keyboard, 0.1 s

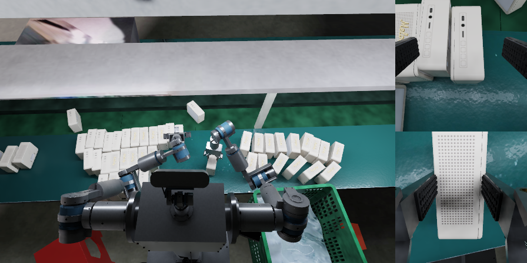R 109 1259 612, 4 99 16, 98 -1 -21, 46. L -104 1202 749, -6 79 61, 100 0 9, 92. Camera 1352, 1 84 54, 100 -2 0

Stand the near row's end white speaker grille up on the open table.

R> f1 x45 L> z2
